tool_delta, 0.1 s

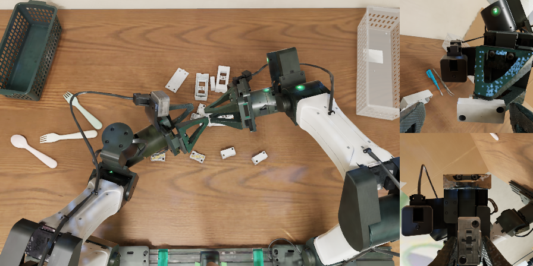R 28 673 279, -97 18 -16, 24 83 -50, 20. L -3 678 279, 84 3 54, 46 -56 -69, 68. Camera 899, 1 94 33, 100 -1 0

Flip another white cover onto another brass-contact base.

R500500500500500500494 L498505503499499500501
